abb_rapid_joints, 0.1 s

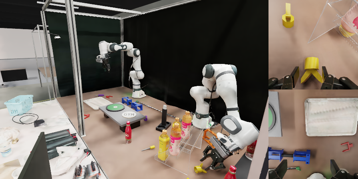R joints 8 -1 1 -93 -1 83 6, 502 -445 448, -15 -4 -99, 4 -100 3, 87. L joints 46 31 -2 -112 -52 128 101, 506 860 66, 43 -46 -77, -36 -88 32, 51. Camera 1284 1222 755, -56 -78 -28, -82 58 0
T_ROB_R: MoveAbsJ [8.4,-1.1,1.0,-92.6,-1.2,83.2,5.7], vmax, fine, tool0;
T_ROB_R: g_MoveTo 87.4;
T_ROB_L: MoveAbsJ [46.4,30.9,-1.6,-112.1,-52.2,127.8,101.1], vmax, fine, tool0;
T_ROB_L: g_MoveTo 51.3;

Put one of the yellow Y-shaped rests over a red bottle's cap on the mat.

T_ROB_R: g_MoveTo 87.3;
T_ROB_L: MoveAbsJ [46.0,32.8,-3.0,-112.4,-53.9,130.5,102.1], vmax, fine, tool0;
T_ROB_L: g_MoveTo 51.4;
